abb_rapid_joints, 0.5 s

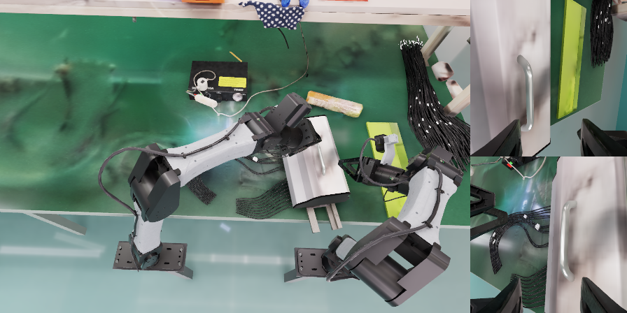R joints -41 71 54 -71 -57 -40, 237 -287 200, 56 63 -54, 23 -74 -63, 43. L joints -54 112 98 -29 12 -69, 298 -189 211, 26 -70 -66, 7 -67 74, 44. Camera -100 9 865, 47 2 -89, 4 -100 0
T_ROB_R: MoveAbsJ [-40.6,70.6,53.8,-71.3,-57.4,-39.7], vmax, fine, tool0;
T_ROB_R: g_MoveTo 42.9;
T_ROB_L: MoveAbsJ [-53.6,111.9,97.9,-28.6,11.8,-69.3], vmax, fine, tool0;
T_ROB_L: g_MoveTo 44.0;

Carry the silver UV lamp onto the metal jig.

Stop;
